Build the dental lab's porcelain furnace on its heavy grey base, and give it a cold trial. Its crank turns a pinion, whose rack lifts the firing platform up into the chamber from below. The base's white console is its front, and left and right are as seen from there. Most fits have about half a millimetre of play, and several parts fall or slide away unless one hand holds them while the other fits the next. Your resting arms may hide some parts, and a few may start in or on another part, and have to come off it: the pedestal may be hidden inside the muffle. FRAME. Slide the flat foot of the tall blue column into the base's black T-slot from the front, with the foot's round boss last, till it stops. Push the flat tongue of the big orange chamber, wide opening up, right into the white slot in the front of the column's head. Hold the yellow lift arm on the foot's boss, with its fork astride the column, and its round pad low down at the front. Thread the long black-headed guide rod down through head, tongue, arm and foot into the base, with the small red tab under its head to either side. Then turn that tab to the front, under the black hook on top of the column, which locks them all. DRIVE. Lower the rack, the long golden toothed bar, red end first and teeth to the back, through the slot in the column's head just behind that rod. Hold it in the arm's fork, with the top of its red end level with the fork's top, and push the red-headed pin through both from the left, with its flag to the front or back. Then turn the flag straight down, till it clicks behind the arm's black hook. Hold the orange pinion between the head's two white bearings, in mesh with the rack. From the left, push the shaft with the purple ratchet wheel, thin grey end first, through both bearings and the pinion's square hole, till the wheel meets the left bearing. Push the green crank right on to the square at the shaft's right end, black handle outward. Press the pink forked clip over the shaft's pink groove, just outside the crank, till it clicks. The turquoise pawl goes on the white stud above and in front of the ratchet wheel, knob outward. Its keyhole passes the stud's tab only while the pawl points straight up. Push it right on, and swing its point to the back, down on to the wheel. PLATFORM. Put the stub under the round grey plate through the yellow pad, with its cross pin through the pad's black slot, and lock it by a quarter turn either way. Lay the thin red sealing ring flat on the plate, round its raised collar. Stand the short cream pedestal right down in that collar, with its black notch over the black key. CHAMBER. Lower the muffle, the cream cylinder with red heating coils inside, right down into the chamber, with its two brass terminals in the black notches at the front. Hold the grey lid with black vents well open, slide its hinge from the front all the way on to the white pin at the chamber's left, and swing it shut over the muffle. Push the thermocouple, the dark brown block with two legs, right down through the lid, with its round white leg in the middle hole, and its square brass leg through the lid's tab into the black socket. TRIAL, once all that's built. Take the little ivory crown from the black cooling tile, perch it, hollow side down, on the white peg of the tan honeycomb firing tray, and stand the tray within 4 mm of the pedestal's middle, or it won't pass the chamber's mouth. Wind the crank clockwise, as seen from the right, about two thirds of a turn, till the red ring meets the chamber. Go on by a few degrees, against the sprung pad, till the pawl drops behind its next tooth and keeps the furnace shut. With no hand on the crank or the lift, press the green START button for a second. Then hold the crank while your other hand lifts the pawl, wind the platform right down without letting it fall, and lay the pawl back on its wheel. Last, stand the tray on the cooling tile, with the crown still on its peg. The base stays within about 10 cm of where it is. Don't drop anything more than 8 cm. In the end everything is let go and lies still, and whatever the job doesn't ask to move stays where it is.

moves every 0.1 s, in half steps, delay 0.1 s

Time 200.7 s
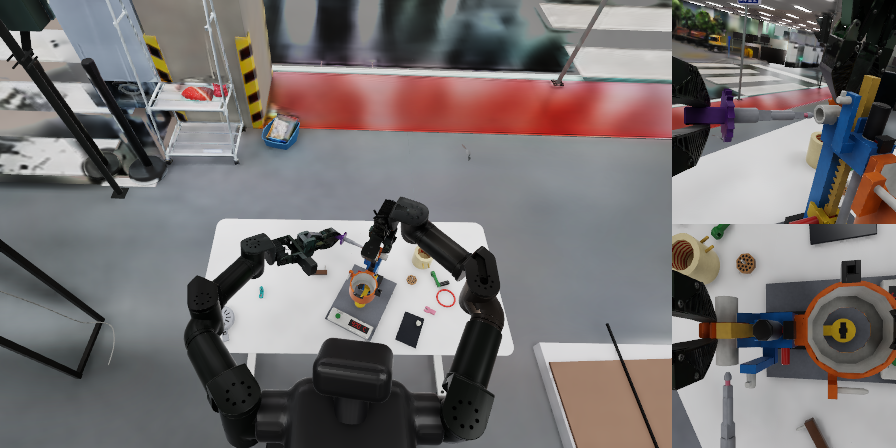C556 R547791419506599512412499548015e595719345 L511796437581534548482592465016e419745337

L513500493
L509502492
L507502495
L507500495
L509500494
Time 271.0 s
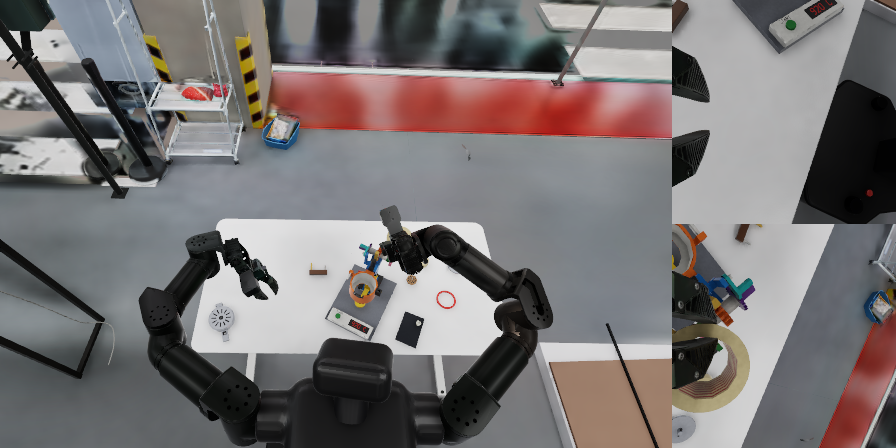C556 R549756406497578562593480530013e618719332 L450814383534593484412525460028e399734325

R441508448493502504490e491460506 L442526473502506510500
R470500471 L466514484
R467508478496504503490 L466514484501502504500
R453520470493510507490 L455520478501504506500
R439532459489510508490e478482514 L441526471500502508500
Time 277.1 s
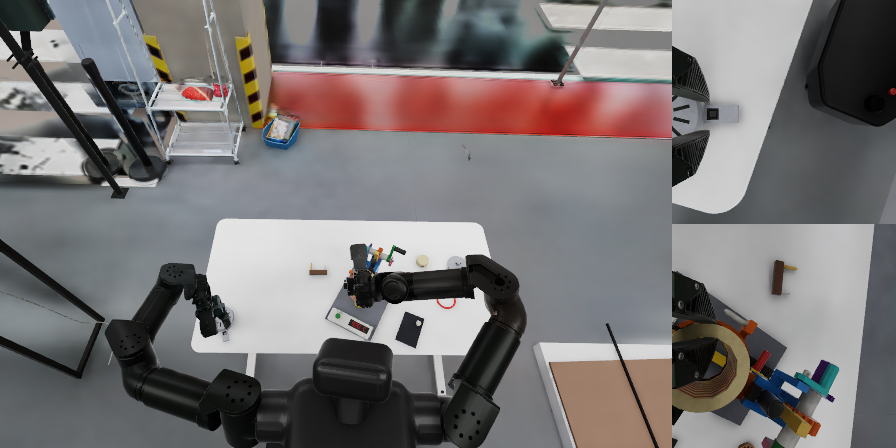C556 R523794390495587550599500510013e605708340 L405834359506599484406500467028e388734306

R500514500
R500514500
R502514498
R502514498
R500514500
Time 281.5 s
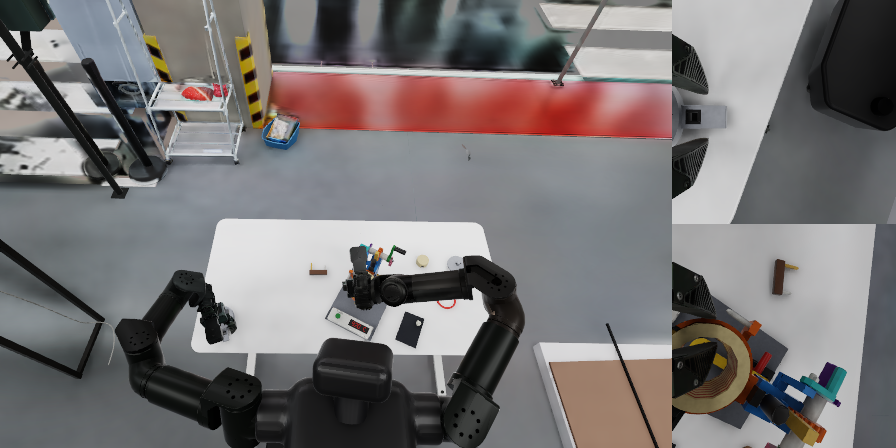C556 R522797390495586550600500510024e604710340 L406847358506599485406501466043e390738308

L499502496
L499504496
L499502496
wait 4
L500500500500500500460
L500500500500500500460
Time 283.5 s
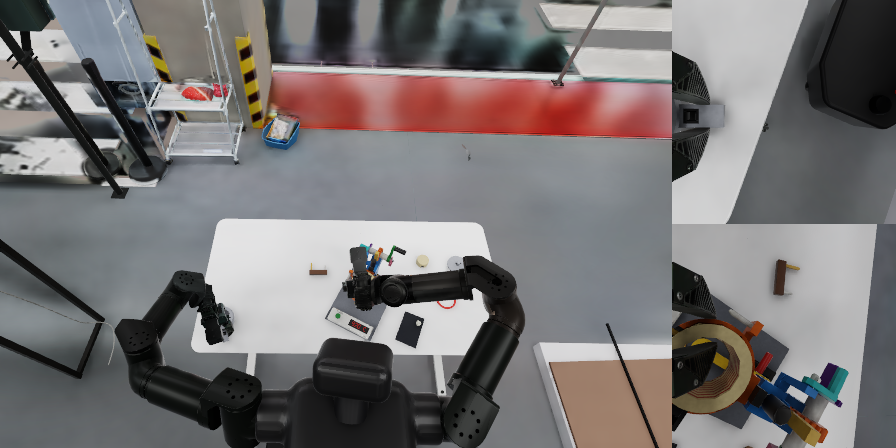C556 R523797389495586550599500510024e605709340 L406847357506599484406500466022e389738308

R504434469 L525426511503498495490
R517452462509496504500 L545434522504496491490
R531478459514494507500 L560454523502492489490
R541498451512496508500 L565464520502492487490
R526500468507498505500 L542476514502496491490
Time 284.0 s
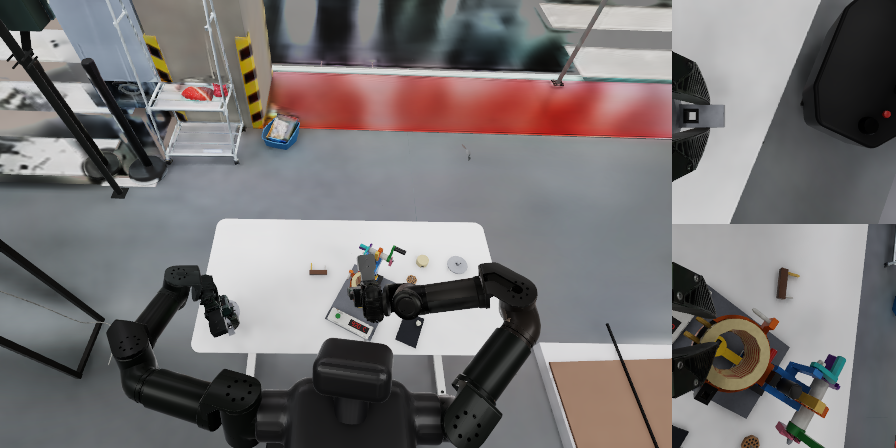C556 R526788381491584554599502513024e612707334 L413834359511598485408504462022e387734305

R523512473505500507500 L541476512500494492490
R525522473508500511500 L556470513498490488490
R531534461507500513500 L569466517499492486490
R521522473504500509500 L544478514500496492490
R523526471502504508500 L543474512496494493490
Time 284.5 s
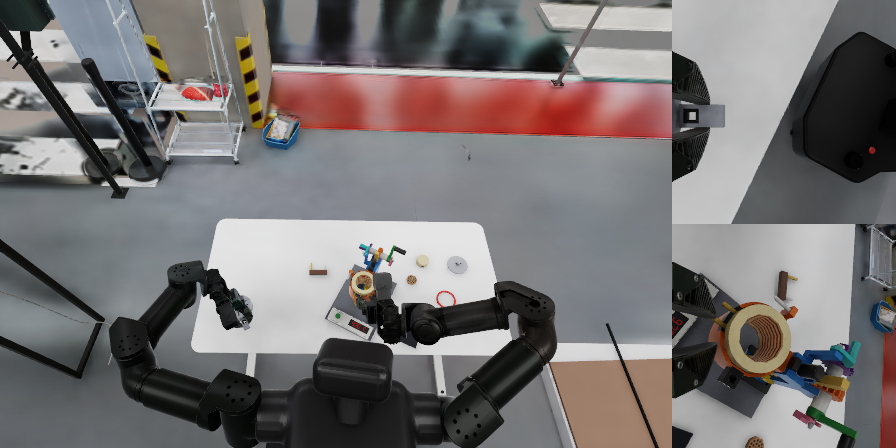C556 R532792373483577561598509515024e625714324 L428827362522596485412513455022e388733306

R522530467506508509500 L556466513494490489490
R528544454502508508500 L568462515495490485490
R518532468499506504500 L543476510498494490490
R515536483503504504500 L540474508496494491490
R513544491507500503500 L555464510491490487490
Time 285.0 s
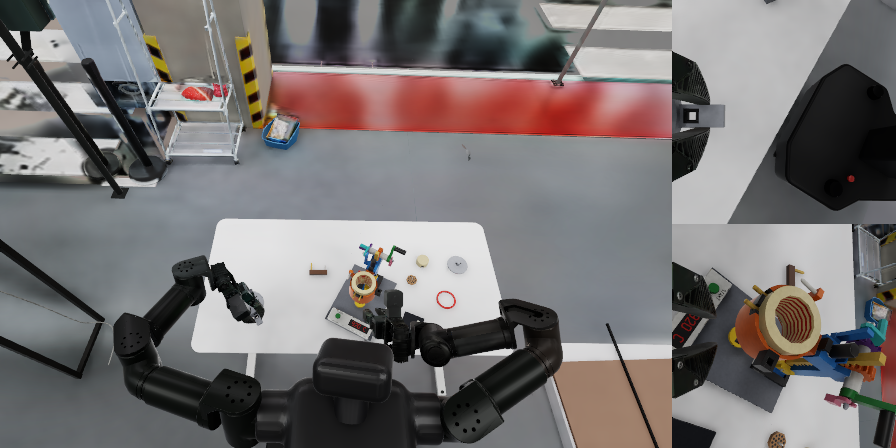C556 R537799366481573565598515511024e630723318 L440821364532593482417519448022e388734308

R519562484504502501500 L566456514489488486490
R515540491e505536485 L543470510494494491490
R506520491e504518489 L540470508494494491490
L553462508489490486490
R501498504 L563454510487490484490e511514514
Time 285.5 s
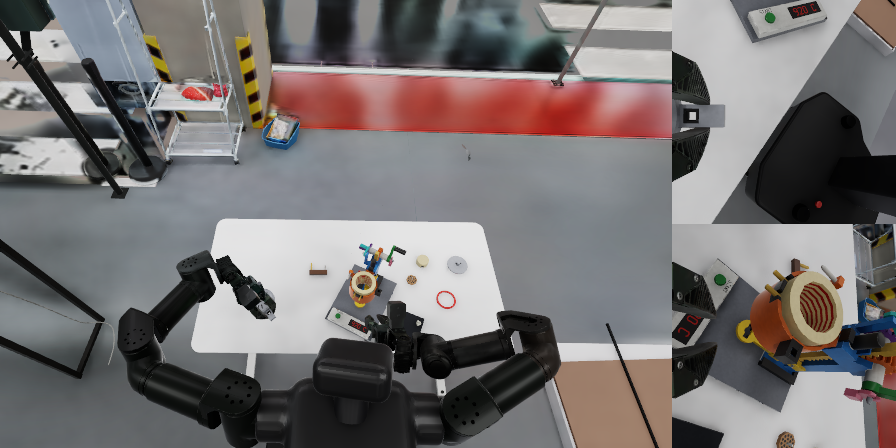C556 R539807364481571568598516511024e631730315 L453813366543587477424521438022e390734310

R503498504 L538470509492496491490e508512509
R503498504 L542470506494496489490
L552460506487492486490
L561452508487490484490
L540468508494494489490
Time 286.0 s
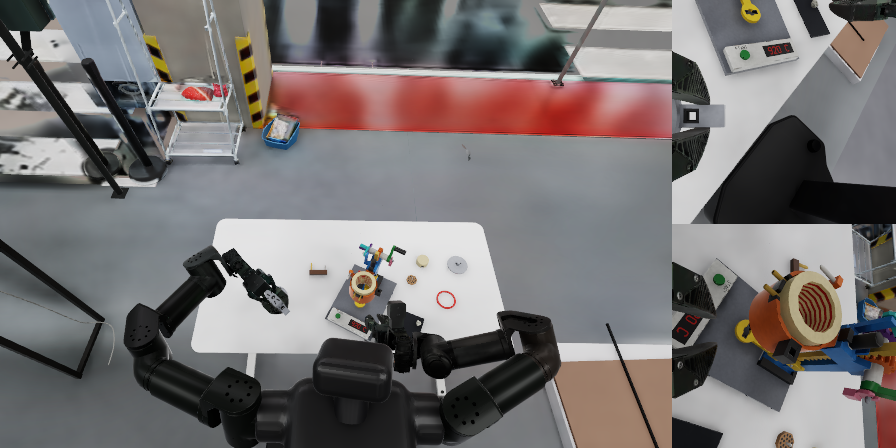C556 R539807364481571568598516511024e631730315 L464805367553580472430522432022e392736313

L541470510494496489490
L554460514489492486490
L562452516489490484490
L537468513494494489490
L541470510496496489490
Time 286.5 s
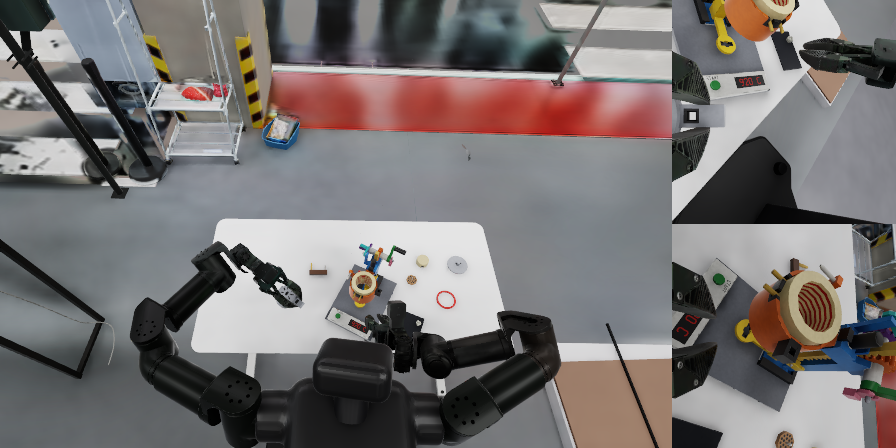C556 R539807364481571568598516511024e631730315 L477795369564570468439522424022e395737317

L552462514491492485490
L562454516489492484490
L541470512494494489490
L543470510494496489490
L555464510487494488490
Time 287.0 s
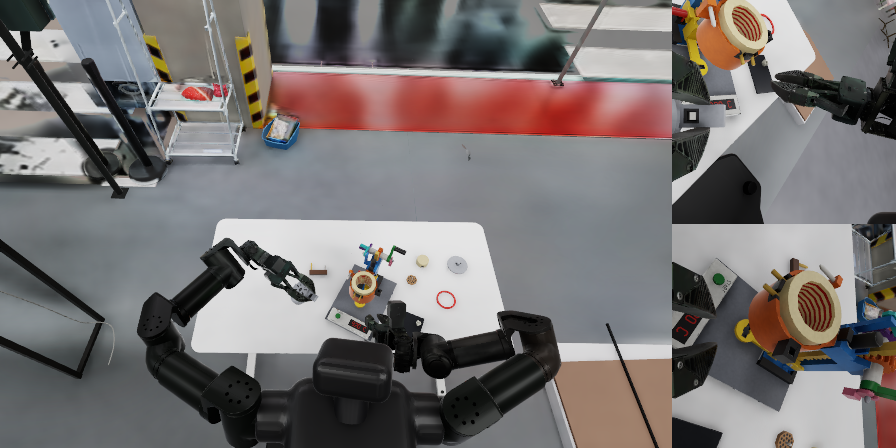C556 R539807364481571568598516511024e631730315 L489787371573560467446522419022e398738321

L565458510487494484490
L540470508492496489490e514516509
L542474504490496492490e517516513
L557468501484496489490
L569462499481498487490
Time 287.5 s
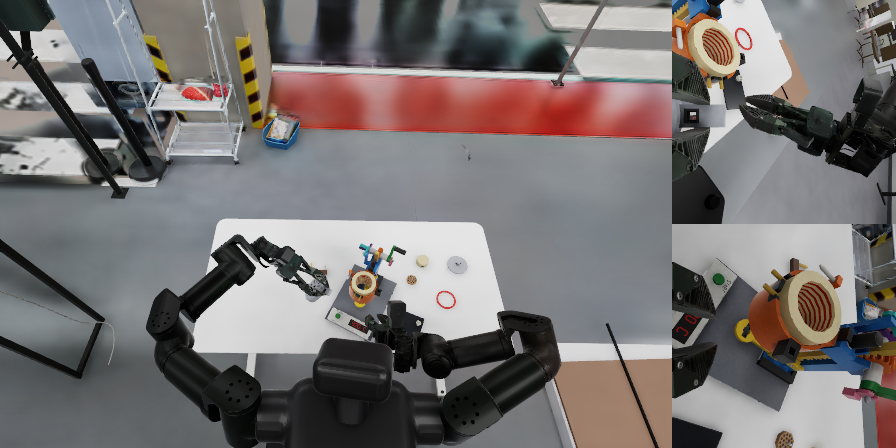C556 R539807364481571568598516511024e631730315 L502780373580548464452517414022e402741325

L545474501490498492490
L544474504488498492490
L558468503482498491490
L563468500482500491490
L543476502489500494490
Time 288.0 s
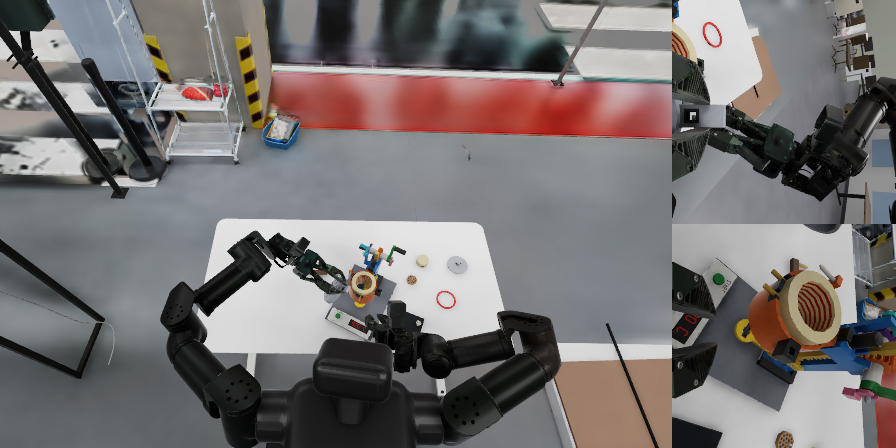C556 R539807364481571568598516511024e631730315 L516773372584536459453507412022e409743331

L532484516493498497490
L527488525
L525488526498500498490
L520490520e527510515
L518490517498500498490e523510512
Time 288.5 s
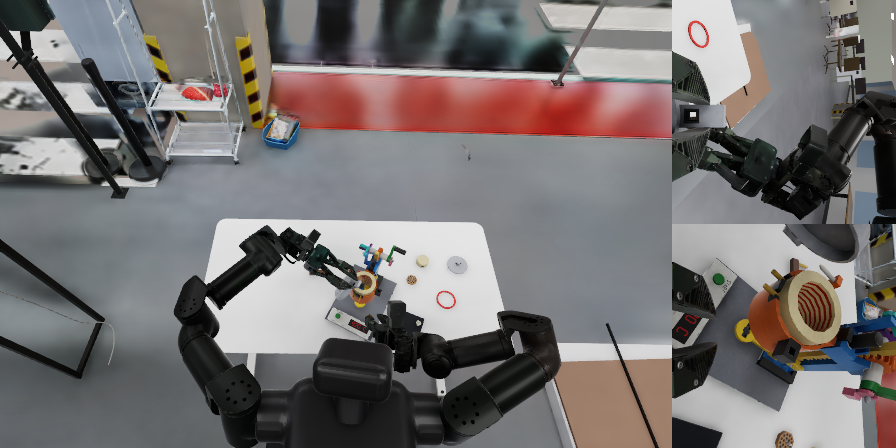C556 R539807364481571568598516511024e631730315 L523771375584532457454502411022e416744335

L515492513
L511494514498500498490
L511494512
L513492514
L511492512498498498490
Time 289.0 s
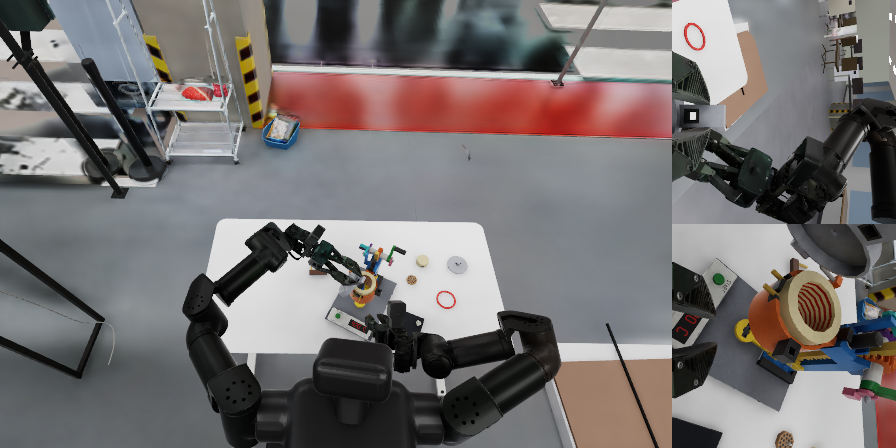C556 R539807364481571568598516511024e631730315 L527770378584531456454501411022e420745338

L505492507
L501494504
L501494504
L501494504
L501494504
L500496502
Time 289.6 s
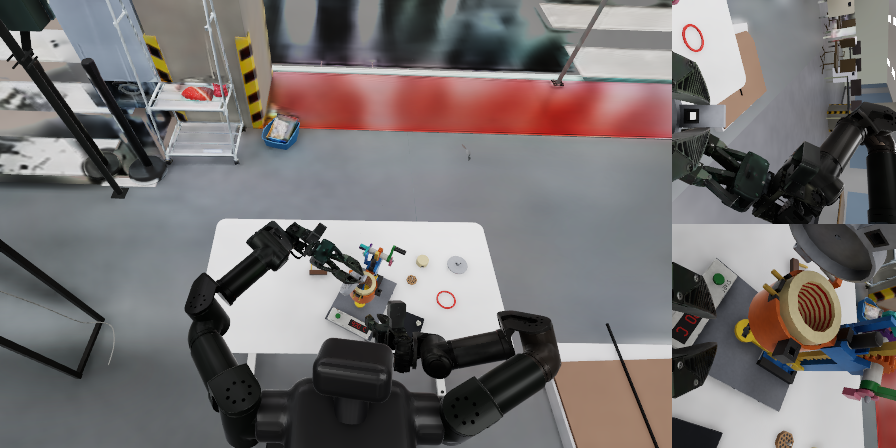C556 R539807364481571568598516511024e631730315 L528770379585530456454500411022e421745339

hold
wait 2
L503498505502500500490
L506498511
L504500509502502498490
L504500507
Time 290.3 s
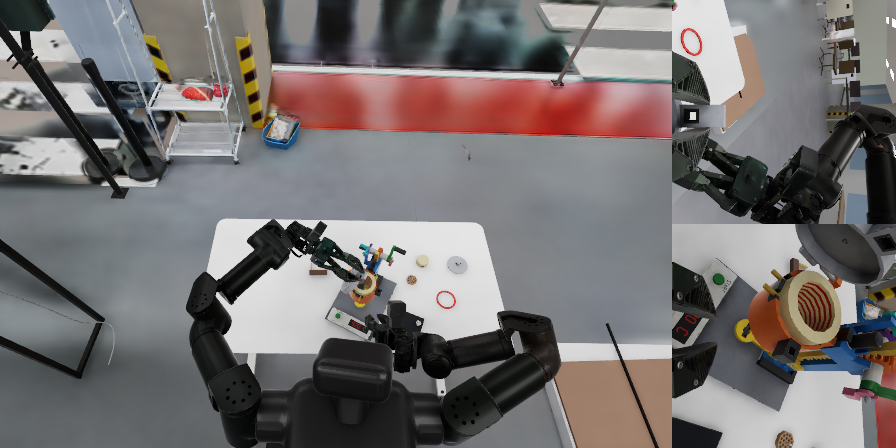C556 R539807364481571568598516511024e631730315 L528769380585530457454500411022e422745339

L504502509
L505502507
L504502507
L504500509
L506500509
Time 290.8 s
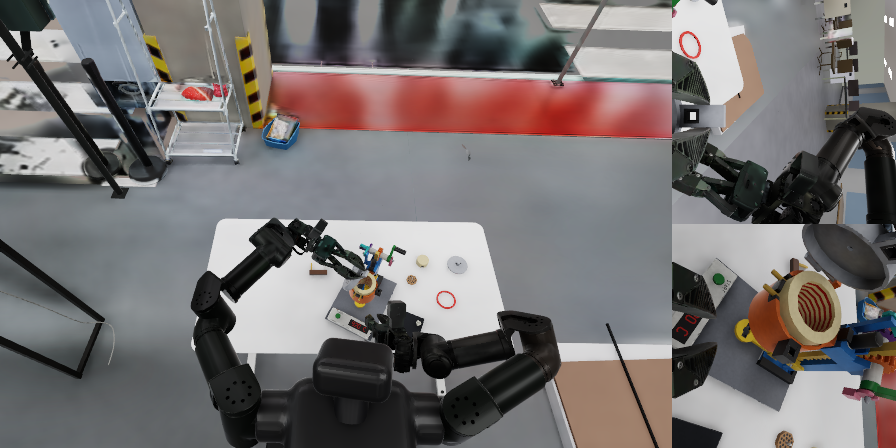C556 R539807364481571568598516511024e631730315 L529769383585529456454501411022e425745341

L508498511
L507498513
L506500509
L506500509
L506500511
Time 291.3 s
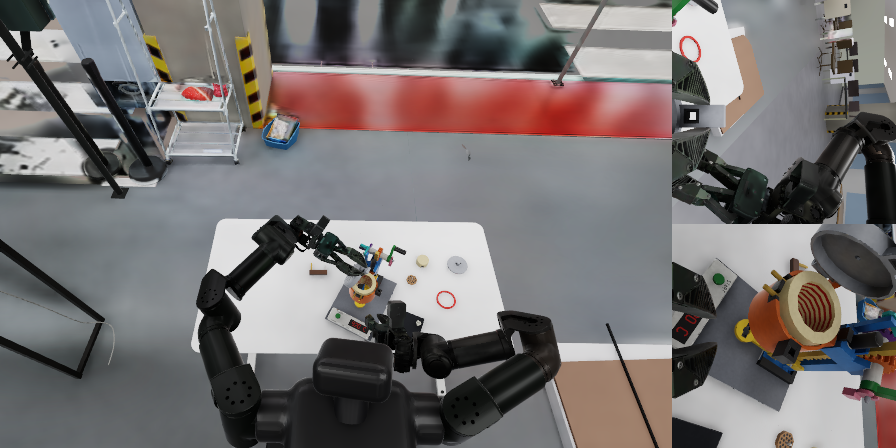C556 R539807364481571568598516511024e631730315 L531769386585529456454501411022e429745342

L506498509
L505498507
L504500507
L505500507
L505500507
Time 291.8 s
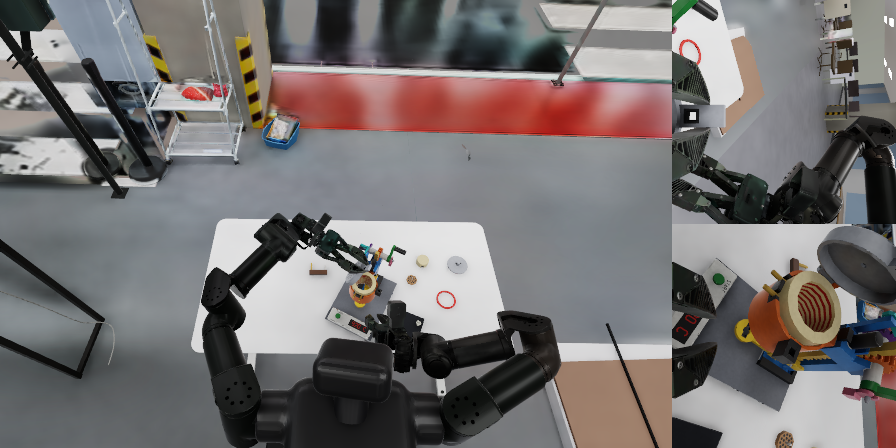C556 R539807364481571568598516511024e631730315 L532769388585529456454501411022e431745343

L503498505
L503498504
hold
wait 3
L505504497505500503505
L511506494507500505500
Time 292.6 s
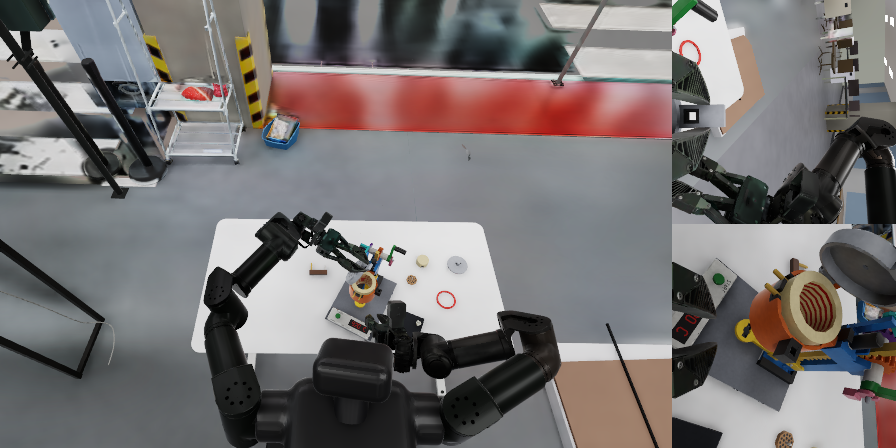C556 R539807364481571568598516511024e631730315 L532769389585530456454501411022e433744344

L520514490508500511500
L526524485507500517500
L529530480510500518500
L529534480510500520500
L527538480510500520500
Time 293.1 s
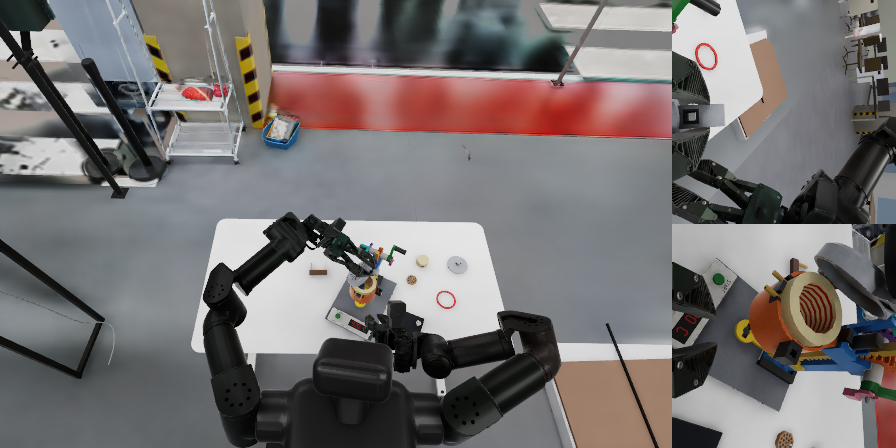C556 R539807364481571568598516511024e631730315 L538773386581543459454503411022e433742345

L525538483511502522500
L523542483511502522500
L520544486510500520500
L516546487510500520500
L514548487511500522500
